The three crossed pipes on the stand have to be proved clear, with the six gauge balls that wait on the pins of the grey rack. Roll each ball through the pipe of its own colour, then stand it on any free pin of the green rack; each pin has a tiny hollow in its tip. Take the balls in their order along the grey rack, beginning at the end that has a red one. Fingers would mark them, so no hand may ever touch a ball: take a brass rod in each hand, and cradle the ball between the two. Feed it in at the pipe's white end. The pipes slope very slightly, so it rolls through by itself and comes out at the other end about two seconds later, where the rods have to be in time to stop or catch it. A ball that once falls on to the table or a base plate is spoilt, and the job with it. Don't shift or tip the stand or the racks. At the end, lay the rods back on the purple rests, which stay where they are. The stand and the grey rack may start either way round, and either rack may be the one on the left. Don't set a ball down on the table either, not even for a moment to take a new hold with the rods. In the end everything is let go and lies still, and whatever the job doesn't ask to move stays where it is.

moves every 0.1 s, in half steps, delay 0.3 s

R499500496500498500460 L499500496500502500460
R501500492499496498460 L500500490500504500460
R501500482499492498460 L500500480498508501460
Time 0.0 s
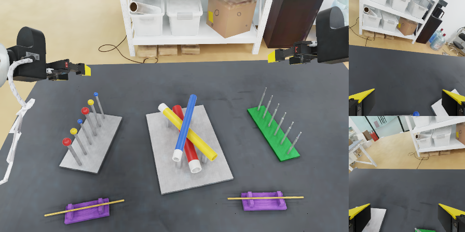C548 R571595385447563557585536539085e642506257 L436604382547566559588461473085e356524252

R501498472500488497472 L499502470498512504472
R501498459498482497484 L497498457499516506484
R499498450496478495494 L496498447499518506495
R501492446498476497500 L496498440498522504500
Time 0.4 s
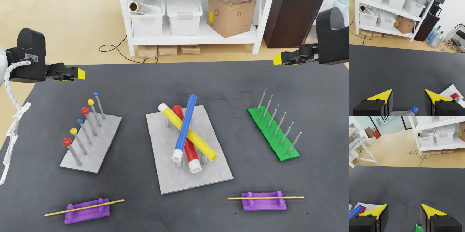C548 R570595383446564554584535542035e644506255 L437604379549566556587462469034e354524250

R500494442498472497500 L497498434497524505500
R501492440498472497500 L494496434498524507500
R503488442499474496500 L495494432499524508500
R501488443499474496500 L495496432498524507500
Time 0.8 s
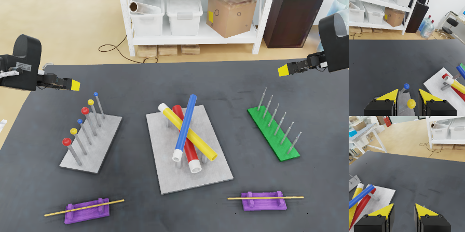C548 R570597372440569542576532556025e652508248 L437604369554569547583466455024e352521243

R500492439498474494500 L495496432498524507500
R501492440498474494500 L494496434498524507500
R500492442498472494500 L495496435499524508500
R500494442496472495500 L495498435499524508500
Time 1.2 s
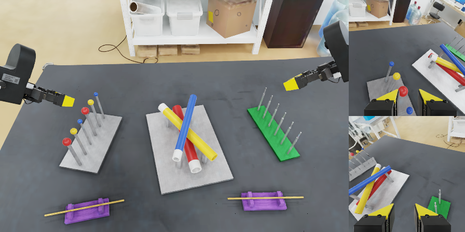C548 R569596360436572528565530570025e658510240 L437604355558573535574469440024e351517234

R501492443498474494500 L497500434499524508500
R502498445498474494500 L494502434498524507500
R500504442498472494500 L495504432498524507500
R499514440498472494500 L495510435499524508500
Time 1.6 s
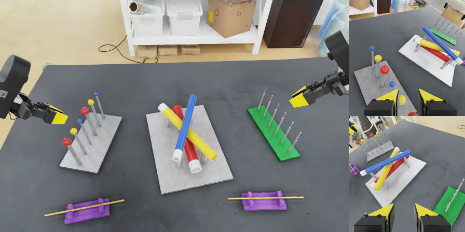C548 R569597347436576512550530581025e662510235 L437604342560577523563472428024e352512225

R499520440498472494500 L497516434499526508500
R496532437497472492500 L495522432498526507500
R497540438497472492500 L495524432498524507500
R499528460498484497500 L496516460498512504500
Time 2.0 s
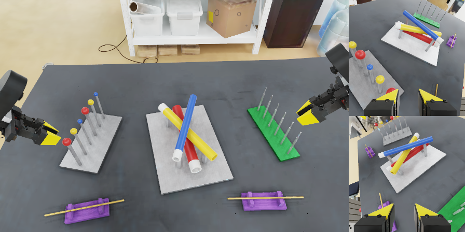C548 R569599335439579498534529590025e663510231 L437606328559580511550475417024e354509219

R500530462496484495500 L498518461498512504500
R500538454498478494500 L497524451498520507500
R498534461496482495500 L498520456497516505500
R496530462496486495500 L498514466500512503500
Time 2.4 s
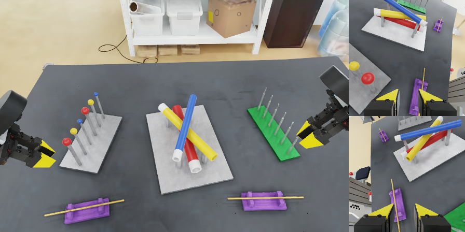C548 R569605325443581487520529594025e663511231 L436609318557582502538476411024e355507215

R498526466498486497500 L498514466500512503500
R498524466498486497500 L500514464498512504500
R499518476498490497500 L500510474498508504500
R500514480498492497500 L500508480500506503500
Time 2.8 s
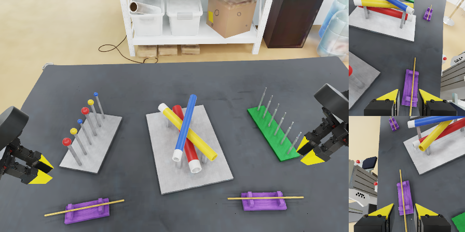C548 R569610318447583480510530595025e663511232 L436613310554584496529477407024e355507213

R499514483498492497500 L499506483498506501500
R499512486499492498500 L499506483498506501500
R499510486499494498500 L500506487
R500510487499496498500 L500506487498504501500
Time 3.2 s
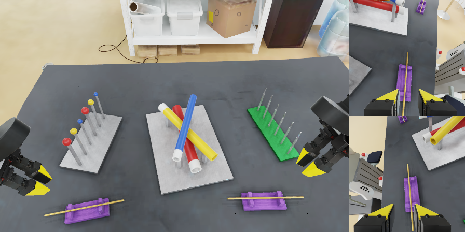C548 R569613313450583475504531595025e663511233 L436615305552585492524477406024e355506212

R500508490 L501504489
R500508490499496498500 L500504490501504502500
R500508490499494498500 L500504490
R500508490 L500502490
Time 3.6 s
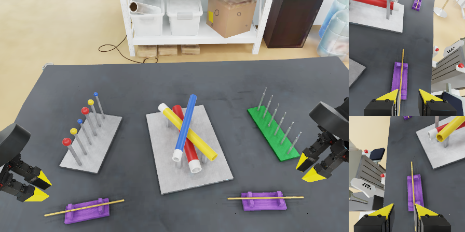C548 R569615311452583473501531595025e662510233 L436616303551585490521476405024e356506212

R498506494 L501502494
R499504496
hold
hold
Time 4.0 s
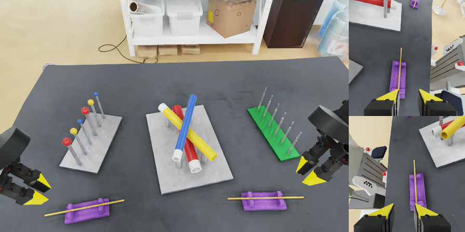C548 R569616310453584472499532595025e662510233 L436616302550586489520477405024e356506211

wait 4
R500508497 L499508498500502500500
R502518496 L500516497
R501536492 L501534494
R501552489 L501548494
R502564486 L501562492
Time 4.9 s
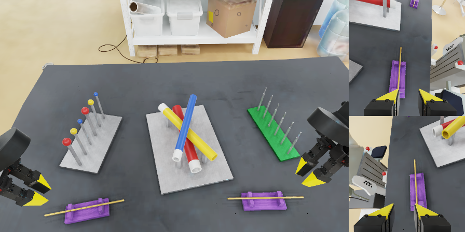C548 R568617310453584472498531595025e662511234 L436617302550586490519477404024e356506212

R501568489 L501566494
R503546490 L501544492
R502538493 L501538494
R501536502 L498538501
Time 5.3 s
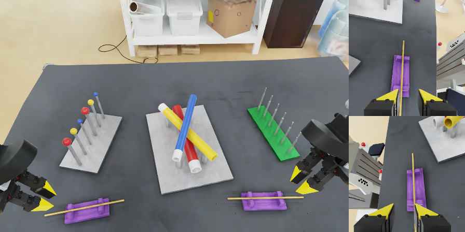C548 R568626309453584473498530595025e661511238 L435626302550586490519478404024e354509216

R503540498 L498540501
R503530495 L497528502
R502524496 L497522502
R502520499 L497520502
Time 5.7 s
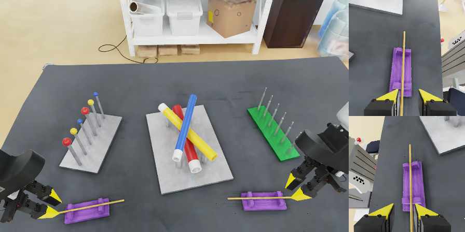C548 R568633309453584472498531595025e659512242 L436633301550586489519477404024e351512222

R502518499 L497518502
R502516499 L497516502
R502514499 L498514504
R502512499 L497512502
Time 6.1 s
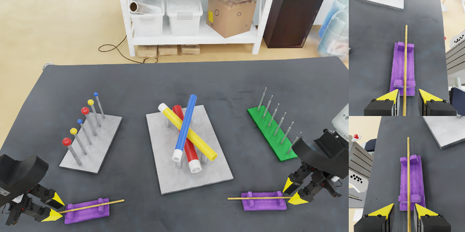C548 R568637308453584472498531595025e658512245 L435637301550586489519477404024e350514225

R502512499 L497512502
R503512500 L497512502
R503510500 L498510501
R502506499500500500489 L498506501498500501490
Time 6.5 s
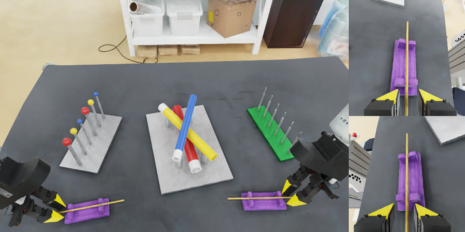C548 R568639309453584471498531595025e658513247 L435640301550586489518477404024e350516226

R500502500500500500489 L498504501498500501490
R502502499500500500494 L498502504500500500494
L498500504
hold
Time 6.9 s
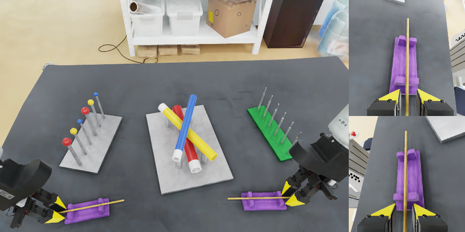C548 R568641309453584471498531595018e657513248 L435641301550586488519476405017e349516227

hold
hold
hold
hold
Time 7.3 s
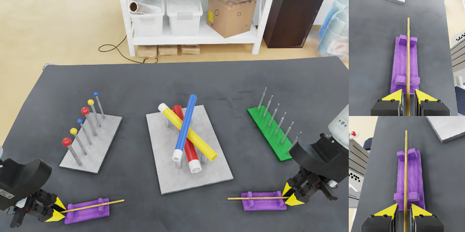C548 R568641308453584471498531595015e657513248 L435641301550586489519477405014e349516228

hold
R501500502500500500486 L500500500500500500485
R501500502500500500486 L500500500500500500485
R500498500500500500495
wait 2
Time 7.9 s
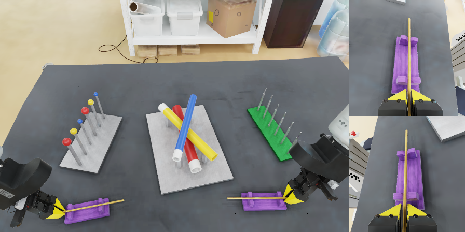C548 R568641308453584471498531595004e657513248 L435641301550586489519477405003e349516228

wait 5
R498494504 L501496502
R497488505 L501490504
R496480508 L501482504
R498474507 L501474504
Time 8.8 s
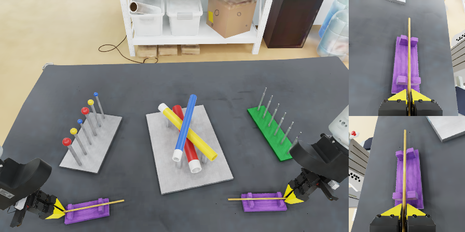C548 R568641308453584471498532595003e658513248 L435641301550586488519476405003e349516227

R497450510 L498452504
R497428510 L499430506
R496402514 L499404508
R496388511 L497390510
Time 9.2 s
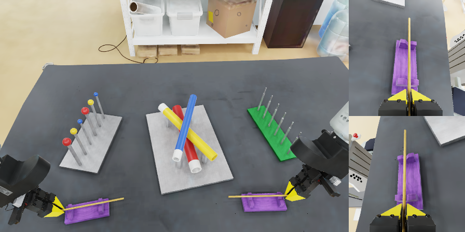C548 R568637309454584470498533595003e658512245 L435638301550586488519475405003e350515225

R493394508 L496396511
R491406507506500501498 L495406509507500502497
R479442506 L495438507
R468466508 L493462511
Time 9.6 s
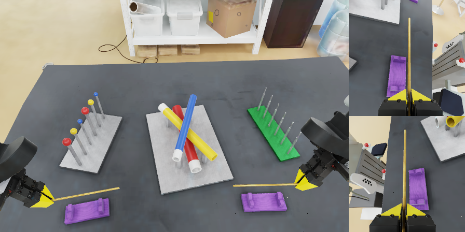C548 R568620309454583470498533594003e661510237 L435621301551585486518474405003e354508215

R452490507504498502498 L491486512504500502497
R442498510504496502498 L488498517
R432502510503494500498 L486500518506500501497
R428502516502492499498 L486500521
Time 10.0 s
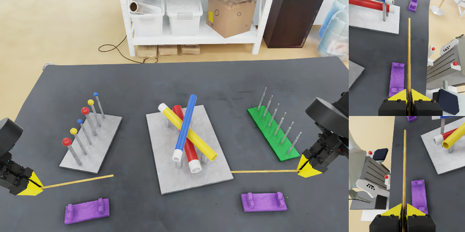C548 R564610310454584472499531595003e661509233 L435611302550586488518476405003e357505209

R427502517502492499498 L486500521504500502497
R425502518503494500498 L486500524504500502497
R427502517503492500498 L487500523506502501497
R426502515503492500498 L486502524506502501497
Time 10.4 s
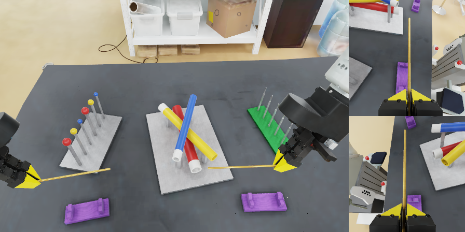C548 R552610313454585472496529596003e655508241 L432610306550586491518479404003e357505209

R425502518503492500498 L486502524504502502497
R427502517503492500498 L486502524
R425502518503494500498 L486500524504502502497
R424502516503494500498 L486500524506502501497
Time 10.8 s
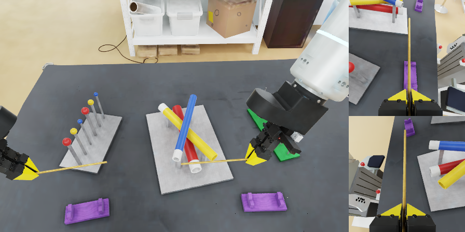C548 R539610317455585472492527596003e647506251 L430610310549587493517483403003e356506211

R424502514503494500498 L486500524506500501497
R424502514503494500498 L484502522
R426502515 L486502521504500502497
R424502516503496500498 L486502521
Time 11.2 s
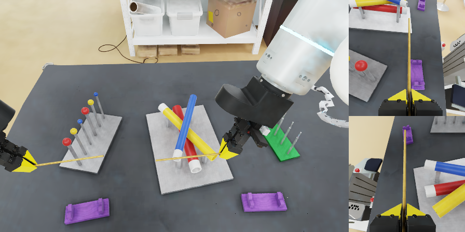C548 R525610320456585473488525596003e637506260 L427610315548587495516486402003e355507213

R424502516 L486500521506500501497
R427502514503496500498 L486500521
R426502515503496500498 L485502520504498502497
R426500515503496500498 L485502520504496502497
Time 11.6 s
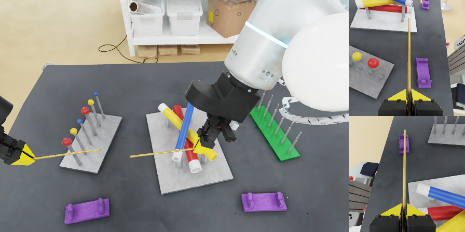C548 R512610324456586473486523596003e627506267 L425610319548588497516488402003e355507215

R424500514504496502498 L485502520504498502497
R424500514 L485504520504498502497
R426502512503496500498 L484504522506498501497
R424502514 L485502520
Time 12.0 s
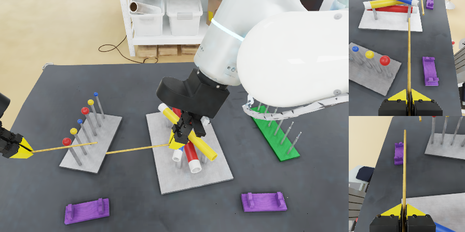C548 R499610327457586474484521596003e616507272 L422610323547588500517491402003e354508216

R424502514504496499498 L485502520503496500497
R426502512 L484502522504496502497
R425504511503498500498 L486502521
R426504512504498502498 L486502521504498502497
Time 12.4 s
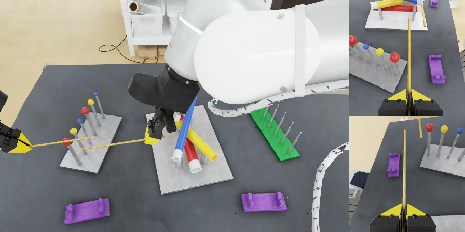C548 R485609330457586475482519596003e606509277 L420610327547588504518494402003e354508217

R432506510 L486504521
R442508507503496500498 L488508517503498500497
R452508507 L490508513
R470506503 L492506506
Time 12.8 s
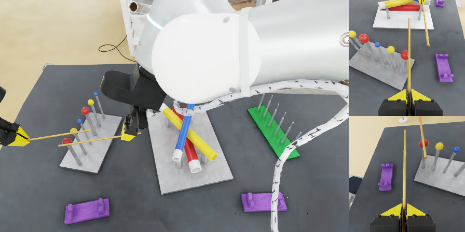C548 R472610333457587476481517597003e595512280 L417610331546588507520497402003e353509219

R477508503 L495508507503500500497
R478510502 L495510507
R478512502 L495512504
R480512500 L497512502
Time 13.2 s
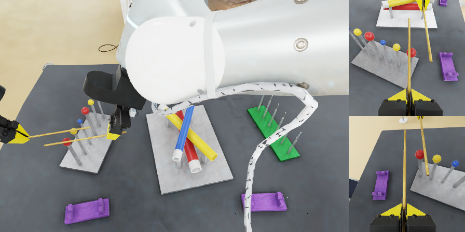C548 R464610334457587477480516597003e588514282 L416611333546588508520499402003e353510220

R483508501503500500498 L495508504501498502497
R486508501 L495508504
R489508499 L496508501
R493508501 L499506498
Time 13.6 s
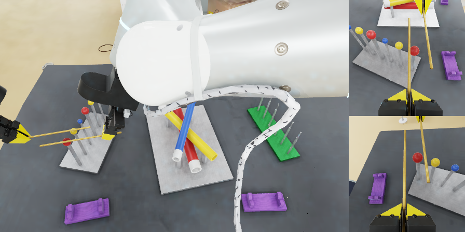C548 R461612335457587477480516597003e585516282 L415612334546588509520499402003e353511221

R494508502 L498506501
R495510504 L498506501
R497512502 L498506501
R497508502 L497504500
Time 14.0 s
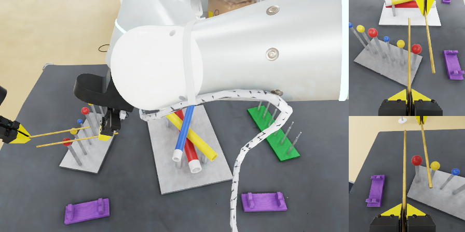C548 R459613335457587477480515597003e584516283 L415613335546588510521500402003e352511221

R500506503
R500506503
R501506502
R501506502
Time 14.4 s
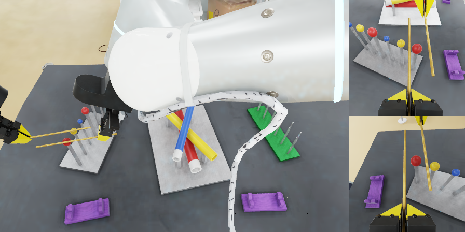C548 R459613335457587477480515597003e583517283 L415614335546588510521500402003e352511222

R501504502
hold
hold
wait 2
R500506497 L498504501
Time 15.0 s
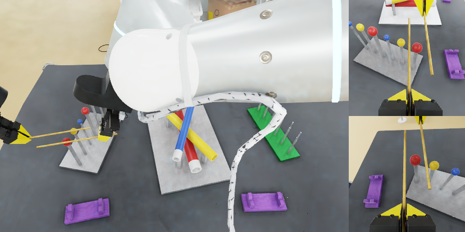C548 R459614335457587477480515597003e583517283 L415614335546588510521500402003e352511222

R501512494 L498508501499500498497
R502524493 L502520499
R503532495 L503528498
R502536496 L503532495
R502536496 L505534493
R502524499 L505526496
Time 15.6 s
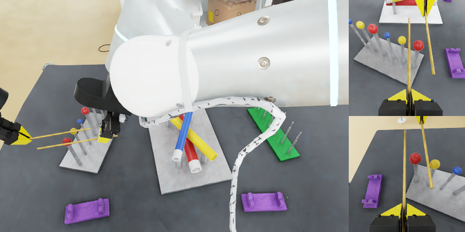C548 R459616335456587478480514597003e582517283 L414616335546588510521500402003e352512223

R500514500 L505518496
R498504504 L503508495
R496500508 L504502492
R497500510 L504500489
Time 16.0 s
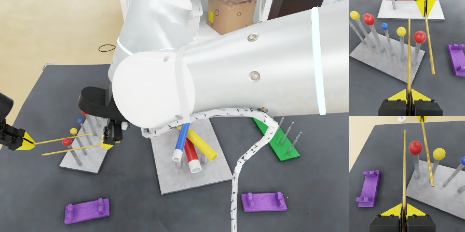C548 R459622335457587478480515597003e581519285 L414621335546588510521500402003e351513225

R497500510 L503500490
R498500507 L502500493
L502498496
R497492500 L503494498
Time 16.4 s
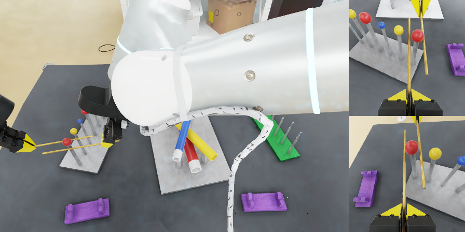C548 R458622336457587478480515597003e581520285 L415622334546588509521499402003e351513225

R498488497 L504490502
R496482498 L504486502
R496478498 L502482503
R496472501 L501476504
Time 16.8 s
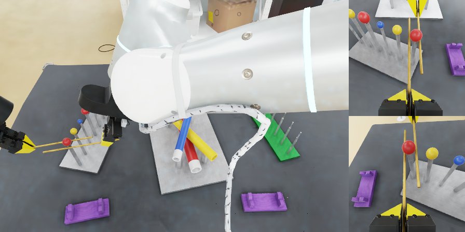C548 R458622337457587478480515597003e580520286 L415622333546588509521499402003e351513224

R496470501 L501474504
R496466501 L501470504
R496464498 L501466504
R496462498 L501464504
